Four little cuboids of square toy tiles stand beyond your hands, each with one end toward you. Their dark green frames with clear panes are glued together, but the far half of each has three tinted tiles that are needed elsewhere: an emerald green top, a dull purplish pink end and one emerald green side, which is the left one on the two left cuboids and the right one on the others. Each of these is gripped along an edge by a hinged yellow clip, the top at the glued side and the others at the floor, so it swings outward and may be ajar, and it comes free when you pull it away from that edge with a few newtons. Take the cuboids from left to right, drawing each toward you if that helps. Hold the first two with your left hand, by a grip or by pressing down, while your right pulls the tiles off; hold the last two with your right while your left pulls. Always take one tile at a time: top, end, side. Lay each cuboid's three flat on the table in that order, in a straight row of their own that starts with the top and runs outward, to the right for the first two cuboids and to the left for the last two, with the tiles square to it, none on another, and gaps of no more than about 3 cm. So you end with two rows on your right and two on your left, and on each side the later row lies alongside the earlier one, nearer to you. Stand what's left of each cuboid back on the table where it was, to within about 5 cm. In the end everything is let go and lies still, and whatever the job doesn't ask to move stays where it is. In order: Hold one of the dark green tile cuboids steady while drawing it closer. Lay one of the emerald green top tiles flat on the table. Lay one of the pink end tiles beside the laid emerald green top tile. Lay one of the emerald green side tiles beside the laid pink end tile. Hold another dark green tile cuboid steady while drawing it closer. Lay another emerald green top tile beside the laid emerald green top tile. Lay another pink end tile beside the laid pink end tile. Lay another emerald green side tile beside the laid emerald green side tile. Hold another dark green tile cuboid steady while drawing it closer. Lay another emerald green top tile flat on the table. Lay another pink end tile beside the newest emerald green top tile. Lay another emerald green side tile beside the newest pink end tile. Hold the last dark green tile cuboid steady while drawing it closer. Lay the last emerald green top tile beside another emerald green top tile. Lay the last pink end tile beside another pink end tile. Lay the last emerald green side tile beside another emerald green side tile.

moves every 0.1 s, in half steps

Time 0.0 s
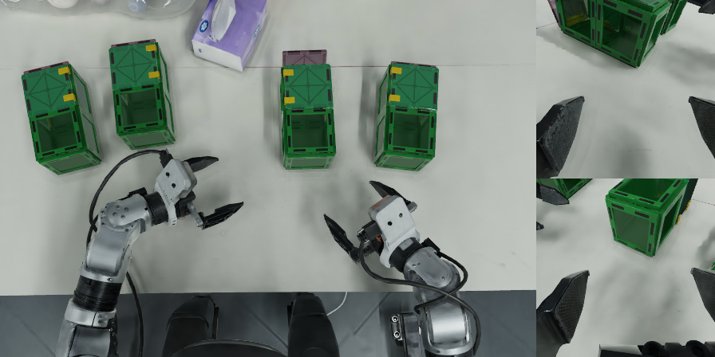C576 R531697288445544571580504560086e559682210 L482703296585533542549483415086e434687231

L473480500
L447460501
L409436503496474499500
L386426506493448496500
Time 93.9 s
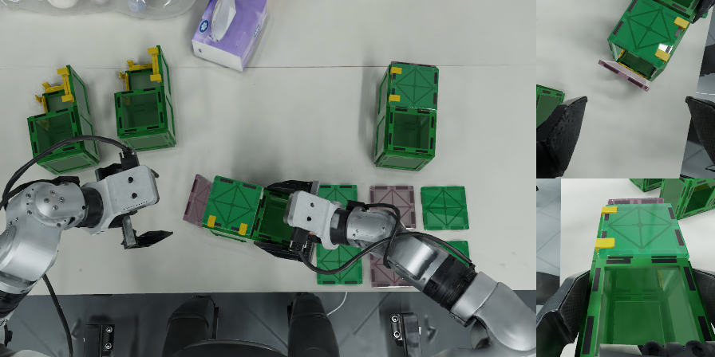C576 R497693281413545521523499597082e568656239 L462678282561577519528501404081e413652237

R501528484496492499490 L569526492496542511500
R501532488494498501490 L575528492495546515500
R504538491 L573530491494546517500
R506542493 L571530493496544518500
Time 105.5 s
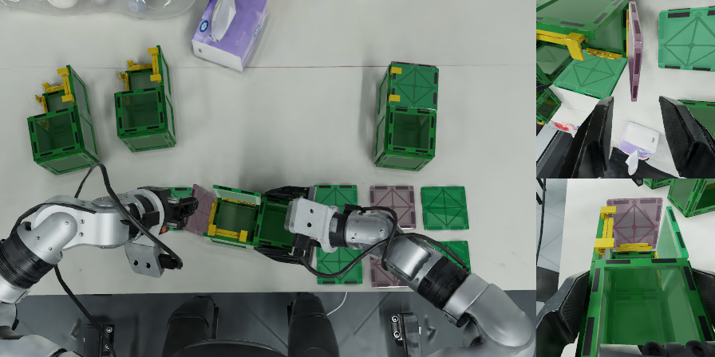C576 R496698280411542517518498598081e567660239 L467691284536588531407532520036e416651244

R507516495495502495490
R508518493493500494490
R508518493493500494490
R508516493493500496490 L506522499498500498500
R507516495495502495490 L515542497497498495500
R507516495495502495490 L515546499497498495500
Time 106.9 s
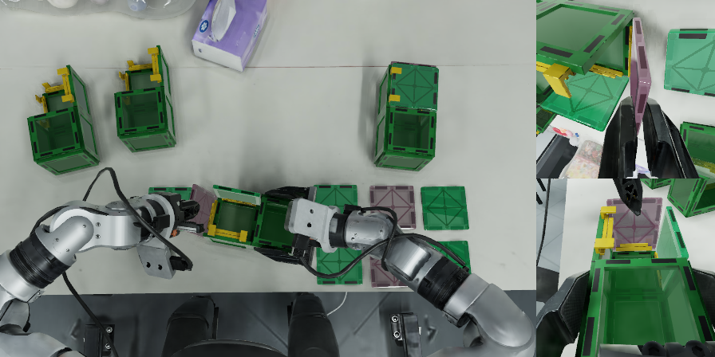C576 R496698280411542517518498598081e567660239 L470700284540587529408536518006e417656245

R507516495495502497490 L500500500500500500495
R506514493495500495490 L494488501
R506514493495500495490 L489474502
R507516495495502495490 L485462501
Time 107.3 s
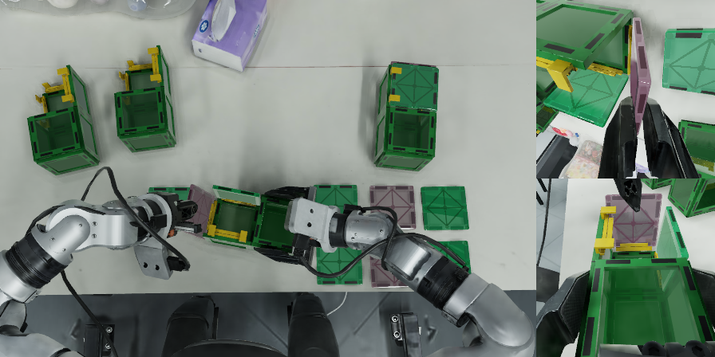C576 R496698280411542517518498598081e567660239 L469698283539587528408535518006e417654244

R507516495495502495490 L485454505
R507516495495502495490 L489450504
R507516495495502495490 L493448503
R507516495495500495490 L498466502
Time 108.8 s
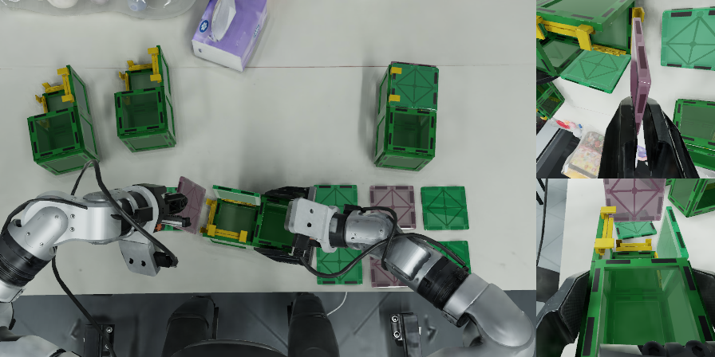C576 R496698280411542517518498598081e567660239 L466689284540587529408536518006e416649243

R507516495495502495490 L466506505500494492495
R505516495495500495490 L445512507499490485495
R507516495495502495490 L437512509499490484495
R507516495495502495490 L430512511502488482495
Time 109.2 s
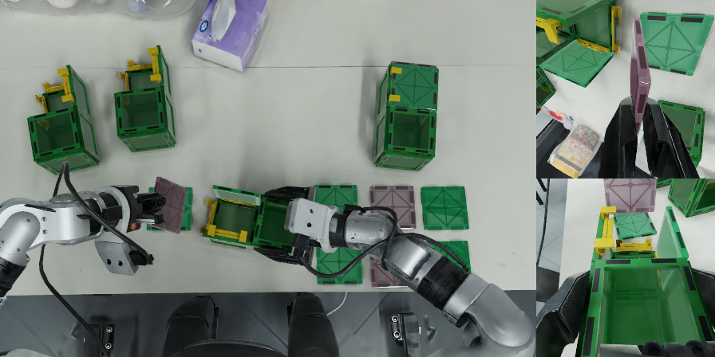C576 R496698280411542517518498598081e567660239 L457691285545584530411544511006e413647237

R507516495495500495490 L432512512502490482495
R507516495495500495490 L431516508502490482495
R507516495495500495490 L431518506500490482495
R505516495495502495490 L428526503499488484495
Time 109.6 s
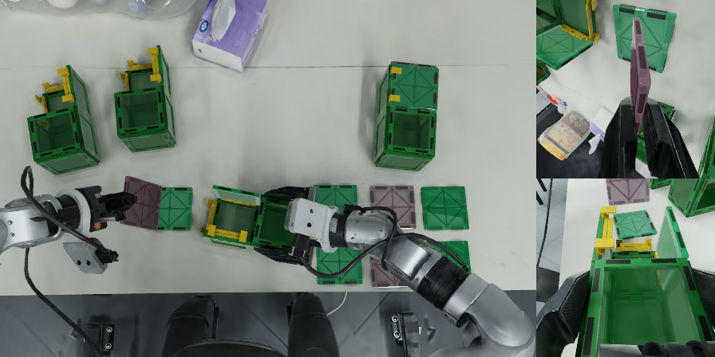C576 R496698280411542517518498598081e567660239 L445694286553578533417555504006e412646233

R505514495495500495490 L428532503499486484495
R507516495495502495490 L433540498501490488495
R507516495495500495490 L439542497500494492495
R507516495495500495490 L458538495
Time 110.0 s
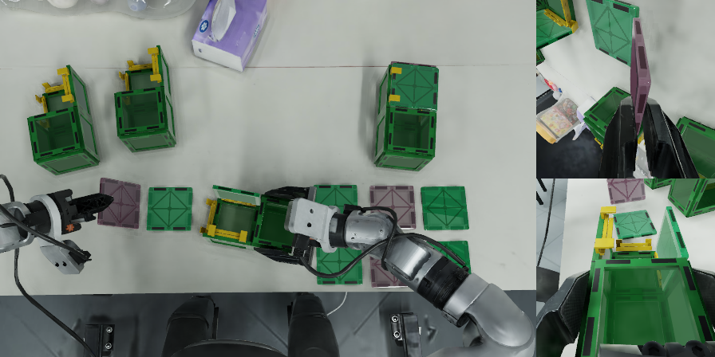C576 R496698280411542517518498598081e567660239 L435700286558573537422562500006e412648232

R507516495495502495490 L469532491
R505516495495502495490 L483522492
R507516495495502495490 L491520494
R507516495495500495490 L493518492
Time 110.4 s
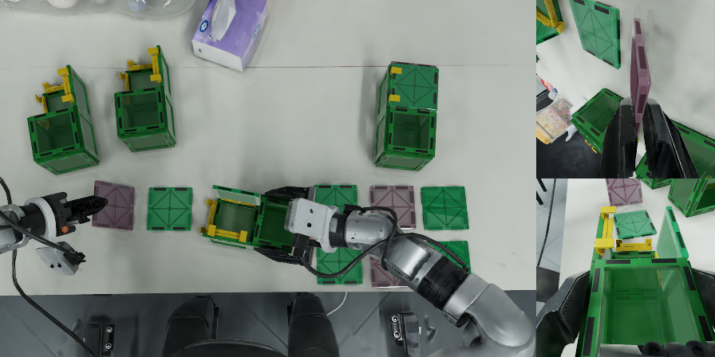C576 R496698280411542517518498598081e567660239 L433703286558573537422562500006e412650233

R507516495495500495490 L495512493
R507516495495500495490 L493512492497500503540
R505516495495502497490 L491514492498500502540
R505516495495500495490 L490514492498500502540
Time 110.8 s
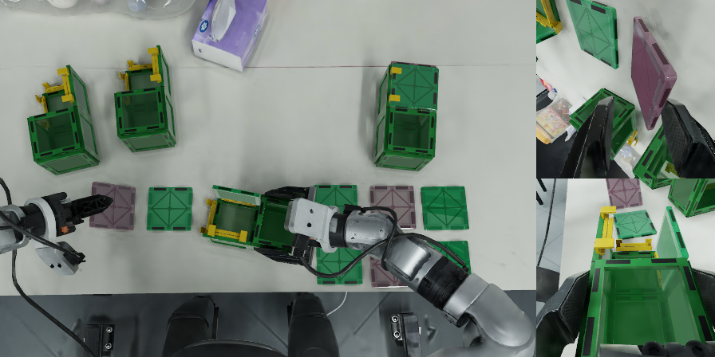C576 R496698280411542517518498598081e567660239 L433703286558573537421562500035e412650233

R505516495495500495490 L488516491496500501533
R505516495495500495490 L487516493495500503519
R505514495495500497490 L487516493495500503507
R505514495495500497490 L488514491
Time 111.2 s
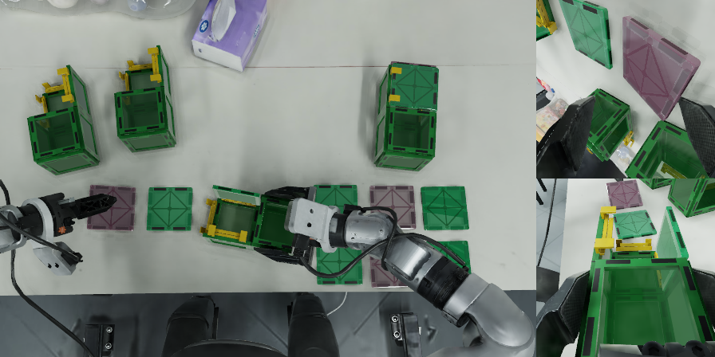C576 R496698280411542517518498598081e567660239 L431705286557573537421562500067e412651233

R505514495495500495490 L488514491
R505516495495502495490 L484498488
R505516495495502495490 L481482486
R507516495495502495490 L481464484
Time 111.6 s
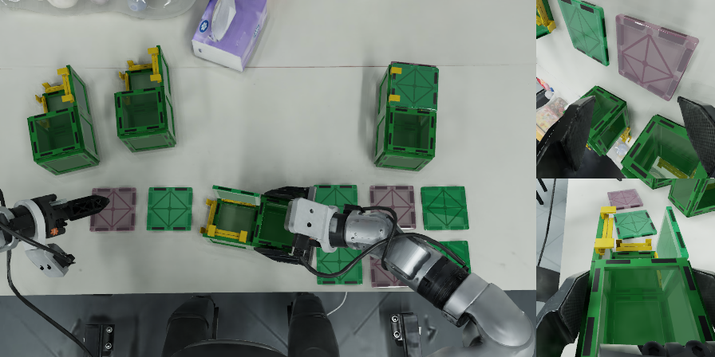C576 R496698280411542517518498598081e567660239 L429703285557574537421561499067e412650233

R507516495495502495490 L485456484
R507516495495502495490 L496470489
R507516495495502495490 L500490492
R507516495495502495490 L501500494
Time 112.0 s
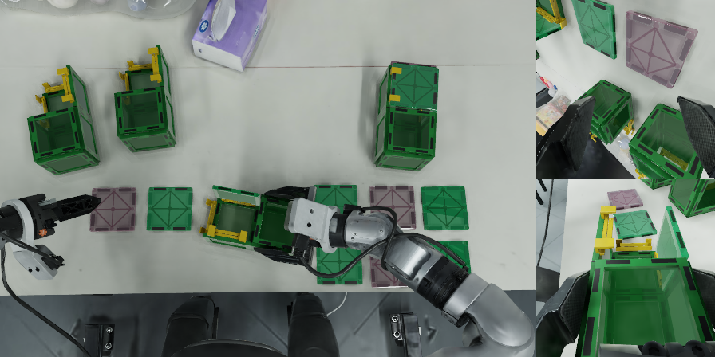C576 R496698280411542517518498598081e567660239 L427697284557574537421561499067e411646232

R507516495495502495490 L497502493
R507516495495502495490 L497502493
R507516495495502495490 L495504495
R507516495495502495490 L497504495
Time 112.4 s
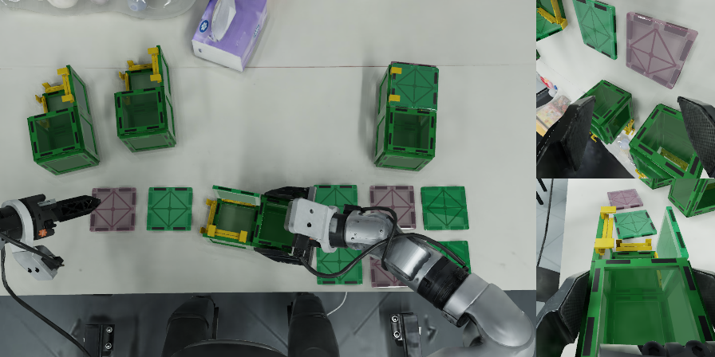C576 R496698280411542517518498598081e567660239 L427697284557574536421561499067e411645232

R507516495495500495490 L497504497
R507516495495500495490 L497504497
R507516495495502495490 L498502498
R507516495495502495490 L500502500
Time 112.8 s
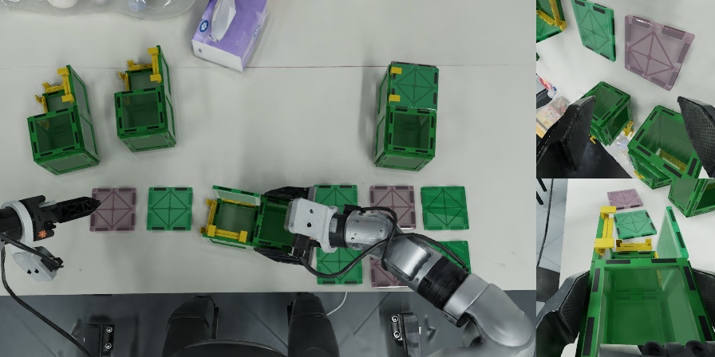C576 R496698280411542517518498598081e567660239 L427698283557574536421561499067e411645232

R507516495495502495490
R507516495495500495490
R507516495495500495490 L515496505
R507516495495502495490 L533492509
R507516495495502495490 L560484517501500496469
R507516495495502495490 L573478522503500497469
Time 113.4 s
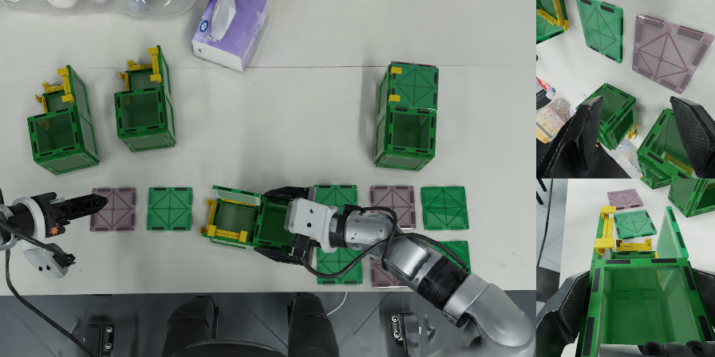C576 R496698280411542517518498598081e567660239 L432697285555575536420560498047e412646232

R507516495495500495490 L583478522503500497482
R507516495495502495490 L588480521
R507516495495502495490 L596480521
R507516495495500495490 L600482520
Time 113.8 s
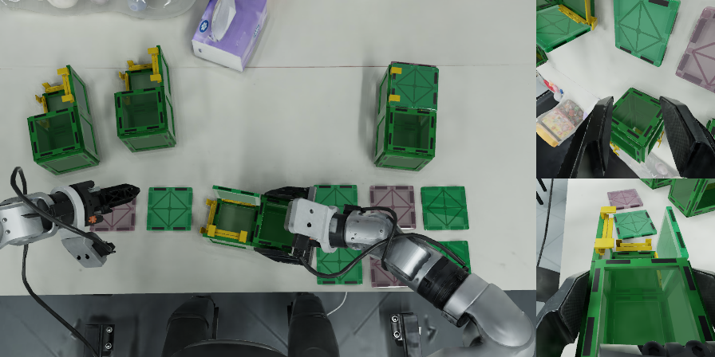C576 R496698280411542517518498598081e567660239 L447695289555575537420560499037e412648234

R507516495495500495490 L605486515
R507516495495502495490 L606486513
R507516495495502497490 L582488508484486497500
R507516495495502495490 L556490504470472498500
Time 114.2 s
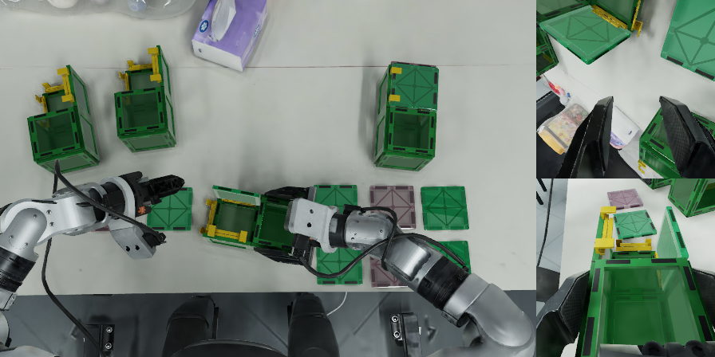C576 R496698280411542517518498598081e567660239 L462693291555575536420560497037e414652239

R507516495495500495490 L541492501456462497500
R507516495495500495490 L542494497450458495500
R507516495495502495490 L540496494448456493500
R505516495495502497490 L538496494448456495500
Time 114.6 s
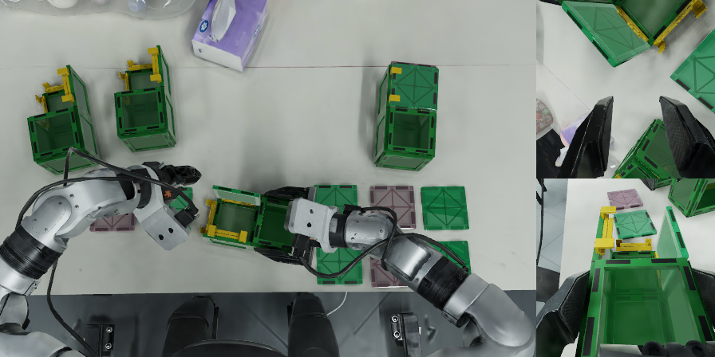C576 R496698280411542517518498598081e567660239 L469692292547584526428554457037e418655246

R507516495495502495490 L538494496450456495500
R507516495495500495490 L538492496452458496500
R507516495495500495490 L536494494449456497500
R507516495495502495490 L538494494449456497500
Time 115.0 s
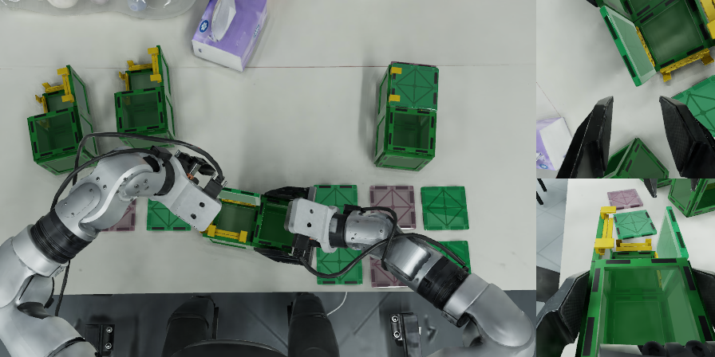C576 R496698280411542517518498598081e567660239 L476691292543590512444537426037e424657253

R507516495495502495490 L538494494447452497500
R507516495495502495490 L538492494447452497500
R507516495495500495490 L536492494447452497500
R507516495495500495490 L536492494449454497500
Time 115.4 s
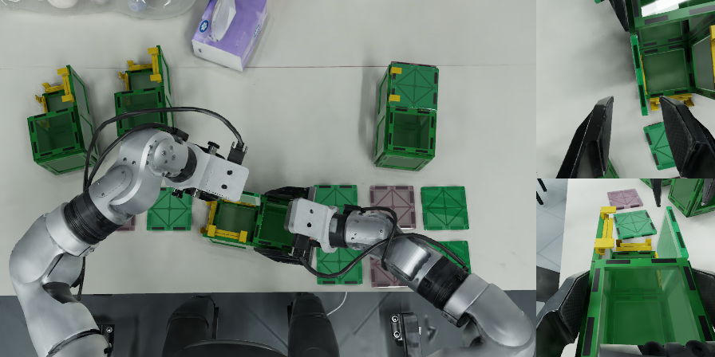C576 R496698280411542517518498598081e567660239 L482690292543590498466514407037e432657260

R507516495495502495490 L532492495464468498500e533476526
R507516495495502495490 L530490494480480500500e524472520
R507516495495502495490 L519494496492492500500
R507516495495500495490 L513496497
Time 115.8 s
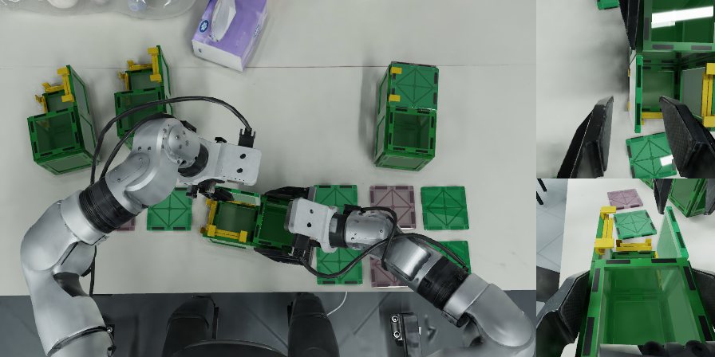C576 R496698280411542517518498598081e567660239 L486690291543589489482497402037e436654263

R507516495495500495490 L510494500
R507516495495502495490 L512490501
R507516495495502495490 L512490503
R507516495495502495490 L512490503505504497500
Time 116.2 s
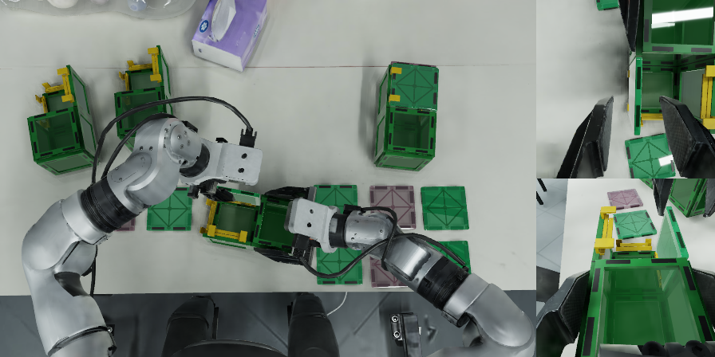C576 R496698280411542517518498598081e567660239 L486690291543589489482496402037e437654263

R507516495495500495490 L508492502
R507516495495500495490 L506494501
R507516495495502495490 L504496501
R507516495495502495490
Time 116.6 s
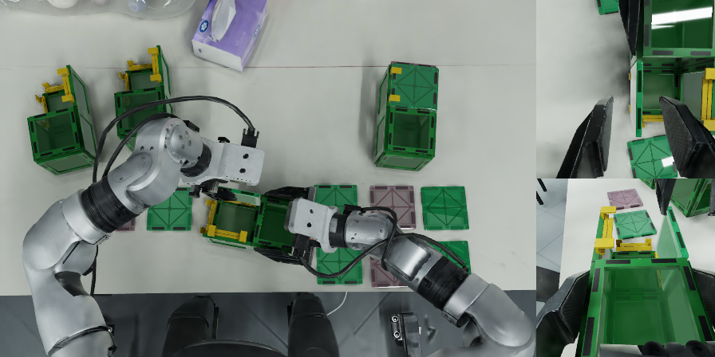C576 R496698280411542517518498598081e567660239 L487689291544589489481498402037e437654263

R507516495495502495490
R507516495495500495490
R507516495495500495490
R507516495495500495490 L498522498
R507516495495502495490 L499544496
R505514495495500497490 L499552494502500500500
R507516495495502495490 L497548495
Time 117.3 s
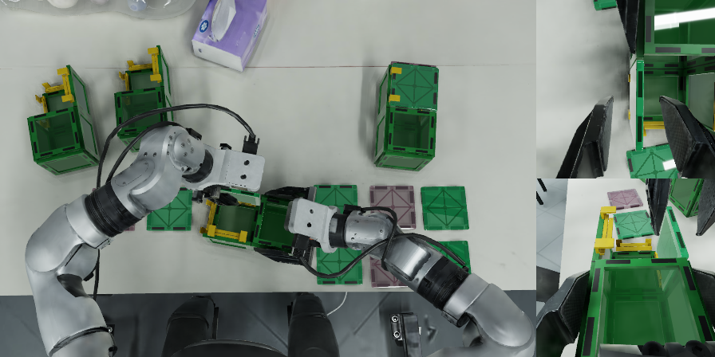C576 R496698280411542517518498598081e567660239 L487695290545589490481498402037e436657262

R507516495495502495490 L497530497
R505516495495500495490 L498514498
R507516495495500495490 L498506500500500502463
R507516495495502495490 L497506497500500502463
